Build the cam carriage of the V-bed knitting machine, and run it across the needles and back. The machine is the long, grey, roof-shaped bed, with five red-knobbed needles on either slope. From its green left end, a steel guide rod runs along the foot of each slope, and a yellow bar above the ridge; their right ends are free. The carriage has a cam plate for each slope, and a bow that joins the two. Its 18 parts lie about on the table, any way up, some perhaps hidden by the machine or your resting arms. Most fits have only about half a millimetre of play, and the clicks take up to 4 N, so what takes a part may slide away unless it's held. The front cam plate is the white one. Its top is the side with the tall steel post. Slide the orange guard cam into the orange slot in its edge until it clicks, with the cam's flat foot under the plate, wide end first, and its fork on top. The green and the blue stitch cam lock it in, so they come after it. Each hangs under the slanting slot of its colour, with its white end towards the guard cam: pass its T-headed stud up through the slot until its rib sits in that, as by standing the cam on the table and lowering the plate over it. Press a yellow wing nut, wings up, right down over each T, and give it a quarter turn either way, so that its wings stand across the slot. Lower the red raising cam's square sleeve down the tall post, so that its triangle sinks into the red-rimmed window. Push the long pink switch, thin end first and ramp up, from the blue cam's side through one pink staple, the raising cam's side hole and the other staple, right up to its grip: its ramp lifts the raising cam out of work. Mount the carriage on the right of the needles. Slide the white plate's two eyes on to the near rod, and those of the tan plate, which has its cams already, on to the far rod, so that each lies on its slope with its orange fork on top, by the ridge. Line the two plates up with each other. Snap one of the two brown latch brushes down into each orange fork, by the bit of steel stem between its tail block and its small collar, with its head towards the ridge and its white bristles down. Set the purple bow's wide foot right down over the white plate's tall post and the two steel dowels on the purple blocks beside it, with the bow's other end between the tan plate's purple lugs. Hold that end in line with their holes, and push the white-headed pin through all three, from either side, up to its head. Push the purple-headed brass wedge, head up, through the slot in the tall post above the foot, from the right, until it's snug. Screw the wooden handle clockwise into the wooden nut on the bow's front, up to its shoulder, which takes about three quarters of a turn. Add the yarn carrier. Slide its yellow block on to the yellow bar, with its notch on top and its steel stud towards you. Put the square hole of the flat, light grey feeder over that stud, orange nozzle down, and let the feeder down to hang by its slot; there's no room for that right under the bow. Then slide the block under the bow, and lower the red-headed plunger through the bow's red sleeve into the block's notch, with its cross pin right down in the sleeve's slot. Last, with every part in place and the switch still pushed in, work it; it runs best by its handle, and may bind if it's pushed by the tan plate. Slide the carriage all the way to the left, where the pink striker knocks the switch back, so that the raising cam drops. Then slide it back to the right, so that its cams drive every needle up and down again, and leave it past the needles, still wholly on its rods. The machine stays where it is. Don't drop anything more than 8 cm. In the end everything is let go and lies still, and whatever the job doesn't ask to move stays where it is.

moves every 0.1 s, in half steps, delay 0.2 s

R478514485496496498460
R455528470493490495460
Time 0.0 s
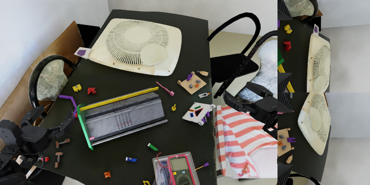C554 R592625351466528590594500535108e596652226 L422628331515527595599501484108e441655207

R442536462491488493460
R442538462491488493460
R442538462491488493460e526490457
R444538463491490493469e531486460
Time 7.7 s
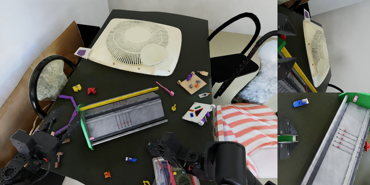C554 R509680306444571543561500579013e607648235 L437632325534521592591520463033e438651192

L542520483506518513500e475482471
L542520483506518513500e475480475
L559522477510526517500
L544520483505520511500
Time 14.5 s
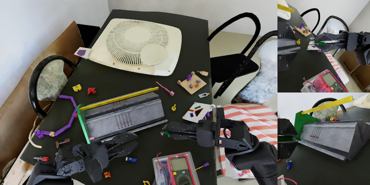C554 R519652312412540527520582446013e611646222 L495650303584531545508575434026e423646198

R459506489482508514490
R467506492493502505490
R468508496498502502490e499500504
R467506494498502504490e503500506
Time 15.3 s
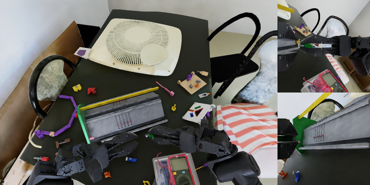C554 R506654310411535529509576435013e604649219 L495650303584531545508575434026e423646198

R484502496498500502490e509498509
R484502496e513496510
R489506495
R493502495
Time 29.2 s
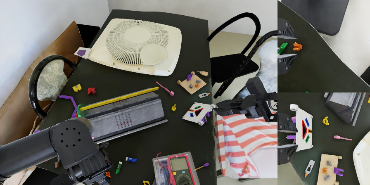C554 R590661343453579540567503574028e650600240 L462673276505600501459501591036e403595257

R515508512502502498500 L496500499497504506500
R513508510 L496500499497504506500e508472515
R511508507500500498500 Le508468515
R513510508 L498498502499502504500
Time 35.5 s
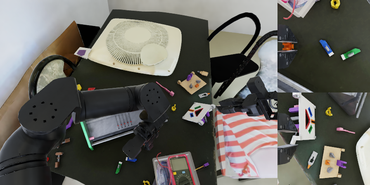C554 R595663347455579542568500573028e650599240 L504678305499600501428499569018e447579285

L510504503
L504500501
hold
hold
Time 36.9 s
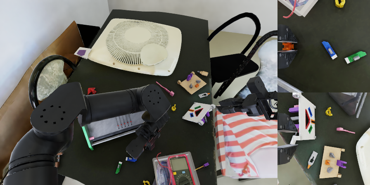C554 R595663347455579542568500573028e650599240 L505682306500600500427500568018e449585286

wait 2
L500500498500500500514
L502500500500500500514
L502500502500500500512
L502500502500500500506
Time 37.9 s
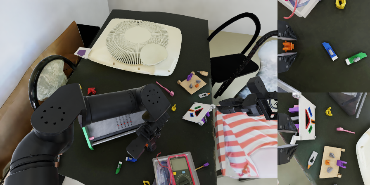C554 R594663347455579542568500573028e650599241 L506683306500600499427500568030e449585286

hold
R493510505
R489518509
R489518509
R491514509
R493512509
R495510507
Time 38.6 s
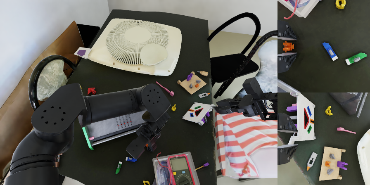C554 R592667349455579542568500573028e649599243 L506683306500600499427500568030e449585286

R495508507
R493510507
R493512507
R495506505
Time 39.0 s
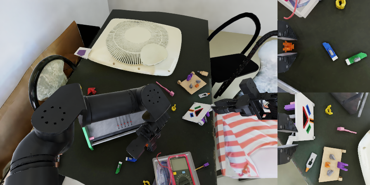C554 R591669350455579542568500573028e648600244 L506683306500600499427500568030e449585286

R500502502
hold
hold
hold
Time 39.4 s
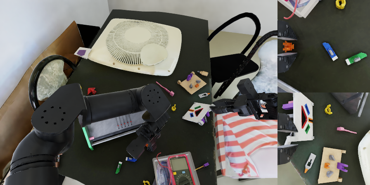C554 R590670350455579542568500573028e648601245 L506683306500600499427500568030e449585286

hold
R502498502500498500471
R502498502500498500471
R502498502500500500479
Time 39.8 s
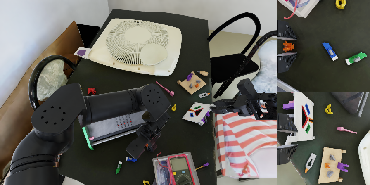C554 R591670350455579542568500573016e648601245 L506683306500600499427500568030e449585286

R500500500500500500489
R500500500500500500488
R500500500500500500488
R500480500 L500480500
R500460500 L500460500
R491442493499492492490 L500450502
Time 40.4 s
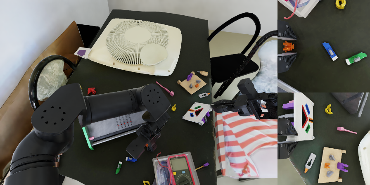C554 R591669350455579541568501573012e648599246 L506681306500600499427500568030e449584286

R480438485498486484490 L498452502
R476446485497478477490 L499442504e490478497
R477460487495474473490 L501430504e492474497
R477468489497472473490 L509432505492486497500
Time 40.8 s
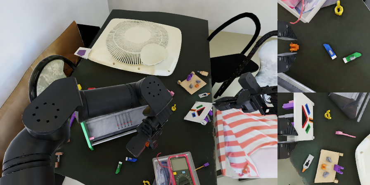C554 R589660347459584535561496579012e648595249 L506671305499600499427500569030e448578286

R469468490499470478490 L511436507486474498500
R471474486497468477490 L507454511484468500500
R472478484497468477490 L505468511482468500500
R470480484499468478490 L503476510480466497500e506508503
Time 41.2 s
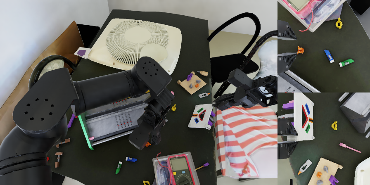C554 R586655344470592525542490590012e645594257 L509658305502599489418508557030e449573286

R472480482499466480490 L505476511480466497500e500516502
R471482478500466482490 L507480507480466497500
R470484480502466482490 L509482507480466499500
R467486476502464484490 L509482507480466499500
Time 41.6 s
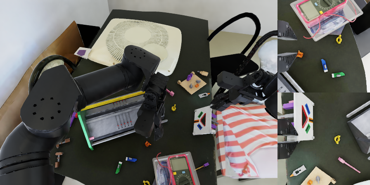C554 R580652339480597517515486598012e642593263 L511652306510596474407518531030e451574286

R467488476504462484490 L509482509480466499500e488524500
R469488476506462487490 L509484509480466499500e480528499
R469490476508464487490 L516484504478466495500
R473490476510464487490 L513484506480466497500
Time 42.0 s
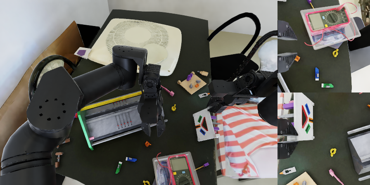C554 R575650335486598515491483598012e642591265 L513648307517592464403521509030e450576286

R471492474509464489490 L511486505480466497500
R473494474511466489490 L511488505478466497500
R473494474515466490490 L511488505478466497500
R473496474515466490490 L511490505478466499500e474518495
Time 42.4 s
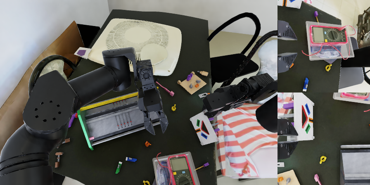C554 R569648331490598520465478591012e642590264 L517644308529585457404524482030e447578285

R475498475517466490490 L514490504478466499500e470518494
R475500475519466492490 L518488502478468495500
R475500473519468492490 L518490504478468495500
R477500475519470490490 L516492504478466497500
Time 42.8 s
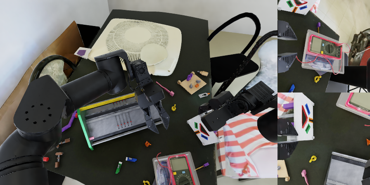C554 R562647326490594531440469574012e644589261 L521642310543577453413520454030e442580284

R475502475521468491490 L514494504478466497500
R477502477521470491490 L514494504478468497500
R479504475521472491490 L514496504478468499500
R479504477523472491490 L514496504478468499500
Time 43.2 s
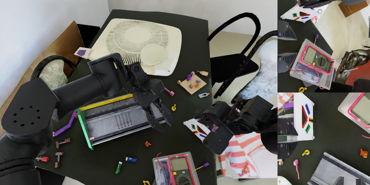C554 R558647322488589544424463553012e646588257 L525640311556568453428513432030e437581283

R479506475523472491490 L511496505478468497500e466514486
R479506477525472491490 L514498504478466497500e464516485
R481506477526474489490 L518496502478466495500
R483508476526476489490 L516498500478470497500
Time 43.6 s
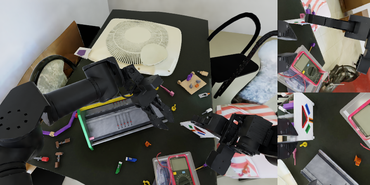C554 R553647319483580558413460529012e648588254 L528639313568561459446503416030e431582280

R481508477526476489490 L512500502478468497500
R483510478524476489490 L512502503478468497500
R483510478526476489490 L512502502476468497500
R486508480526478487490 L514504502476468497500
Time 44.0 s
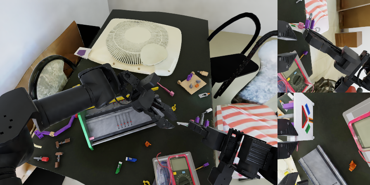C554 R549647316478568570407464506012e649589251 L532639314578553468468491406030e425583277

R487512478526480487490 L512504502478468497500
R484508482528480487490 L510504499478468497500
R484512480526478487490 L510504499478470497500e472524480
R486512484526480487490 L510506499478470497500e472528480
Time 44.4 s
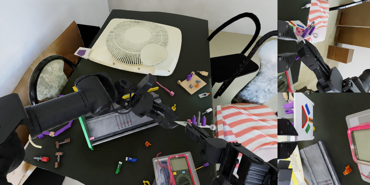C554 R546647313472554579405474484012e649591248 L535639316586547480490476403030e420585274

R492512487528482485490 L512504500476468495500
R490514487528482485490 L510506497476468497500
R488514484526482485490 L508508497478470497500
R484518484522486487490 L506508497480474497500
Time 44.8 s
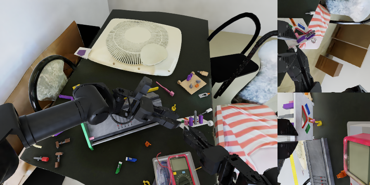C554 R544648312467541585406488469012e649594247 L537640317590543492510463408030e416588271

R484520484517490490490 L504508497482478498500
R486518486513492494490 L504506497486482498500
R491512491508496497490 L501504496492488499500
R495504495 L502508496494490499500
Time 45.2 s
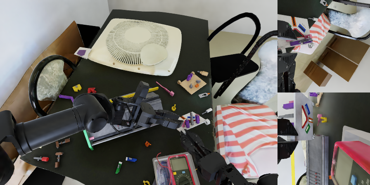C554 R541652309462532587408500460012e648598247 L538641317591541503524453415030e413591268

L506510501492490499500
L506512499490490499500
L506512501492488497500e497524492
L506510499492490497500e497526492
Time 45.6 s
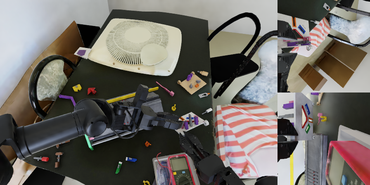C554 R541653308462531587409501460012e648599247 L539643318591542508531449420030e412593267

L502506498494494499500
hold
hold
L498502498
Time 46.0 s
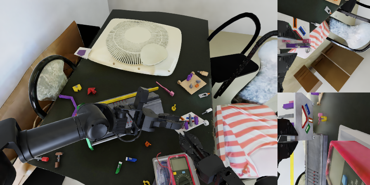C554 R541652309462531587409501460012e648599247 L540644318591541511534446423030e412596267

L498502498
hold
hold
L512508502
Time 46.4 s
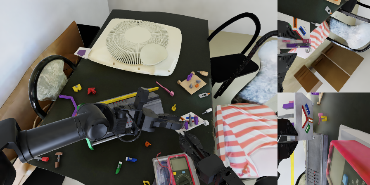C554 R541652308462530587409501460012e648599247 L540645318590541511534446423030e413596267

L524514505
L526512503
L520508504
L518508504
L518508502
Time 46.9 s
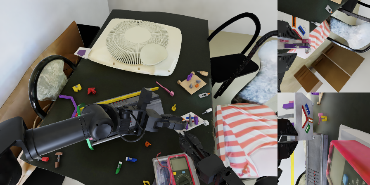C554 R541652308462530587409501460012e648599247 L544647318590541511534446423030e415597269

L516508502
L516506502
L516506502
L512506502
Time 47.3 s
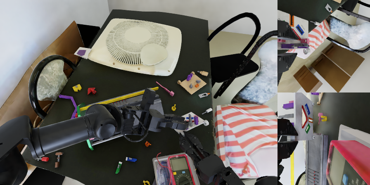C554 R541652308462531587409501460012e648599247 L547648319590541511534446423030e417598270

L506504501
hold
hold
hold
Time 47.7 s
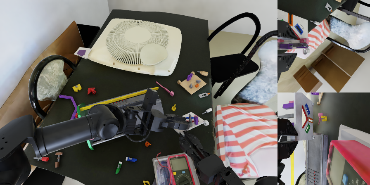C554 R541652308462531587409501460012e648599247 L548649319590541511534446423030e419599271

L502500502500502500470
L504498502500502500470
L502498502500500500478
L500500500500500500490
L500500500500500500490
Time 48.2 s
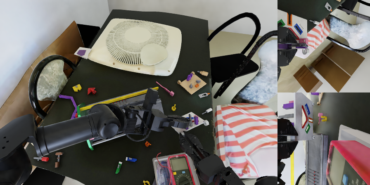C554 R541652309462531587408501460012e648599247 L549648319591541510533446423011e419599271

L500500500500500500490
R500500500500500500514
R500498500
hold
R502502500500500498496
R504504501500500498492
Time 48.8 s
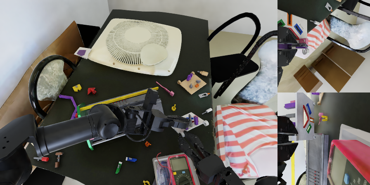C554 R540652308462530587409501459023e648599247 L549649319590541510534446423011e419599271

R504504501500500498493
R504504501
R504504501
R504504502
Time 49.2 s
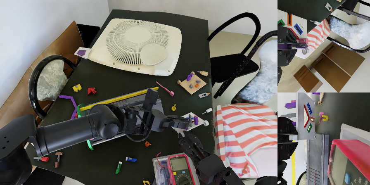C554 R540651308461530587409501459016e648599247 L549649319590541510534446423011e419599271

R504504501
R504504501
R504504501
R504504501
R504504501
R504504501
R502504500
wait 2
R508496483
R516492466
R517480462
R514472466
R500464482499492496500
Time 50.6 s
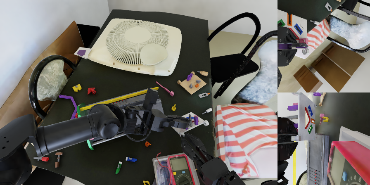C554 R543649303462530587409502459016e650594244 L549649319591541510533446423011e419599271

R487466492497484490500
R485470504500480488520 L483490524502500500490
R487478506500478488520 L466480546506498503490
R491486509500480486515 L456476565509496505490
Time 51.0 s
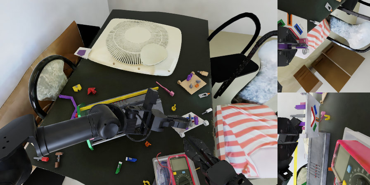C554 R541644301454536581415506449025e652586242 L547648321591541510533446422011e419597271

R495486507503488490506 L473484539506498503490
R491486507503488492500 L459490519509496505490
R488492502500482488500 L438492508513496508490
R487486506500478486500 L424488513517494510490
